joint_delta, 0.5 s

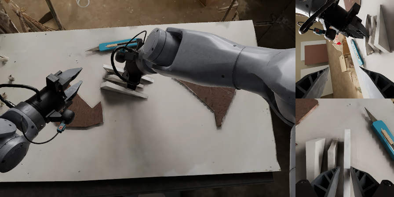R joints -17 -75 -27 -67 69 24 16, 437 79 32, 12 47 -87, 97 -24 0, 16. L joints -19 -27 83 -118 2 14 40, 382 190 160, 75 -51 -42, -38 19 -90, 50. Camera 145 -1 850, 25 1 -97, 0 -100 -1

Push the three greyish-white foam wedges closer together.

R548531518432519542492499 L500500500500500500500501
